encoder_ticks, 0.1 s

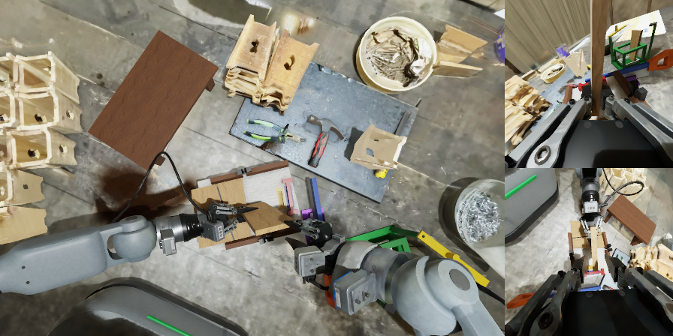R joints 45 31 -106 104 28 15 -42, 386 -140 350, -4 57 -82, 82 49 30, 37. L joints 57 -52 29 -93 -6 -10 -1, 389 -61 212, 56 -78 -27, -82 -49 -30, 12. Camera 423 -39 1003, 8 4 -100, 41 -91 0
2560,2404,847,3234,2363,2219,1575,37,2695,1456,2375,995,1974,1936,2038,12

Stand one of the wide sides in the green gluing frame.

2544,2416,847,3231,2358,2215,1595,36,2696,1455,2374,995,1971,1937,2038,0
